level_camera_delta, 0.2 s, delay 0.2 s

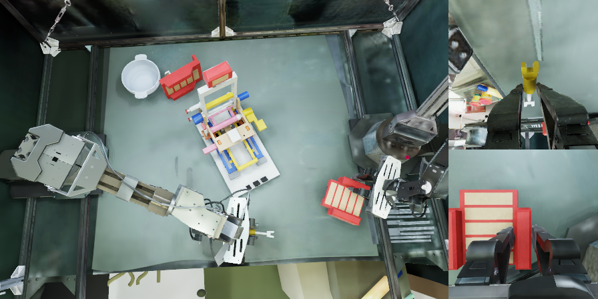R 352 789 110, -29 94 17, 38 -4 92, 20. L 71 792 -19, 39 92 -9, 10 5 99, 14. Camera 861, -1 97 26, 100 1 0

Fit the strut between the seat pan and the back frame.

R471475486497508501480 L498473514482467497486
